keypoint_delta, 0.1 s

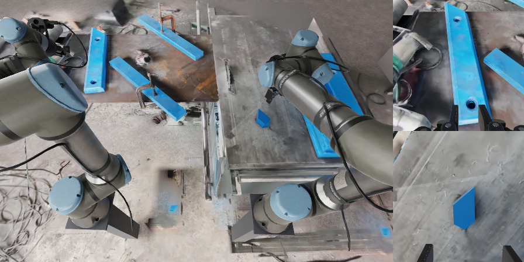R 372 753 646, -2 100 3, 81 0 59, 76. L -590 668 814, -4 78 62, 100 0 7, 26. Camera 955, 2 85 52, 100 -2 0

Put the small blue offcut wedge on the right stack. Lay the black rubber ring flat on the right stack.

R497554509501499487503500500 L471545562500495508491495505
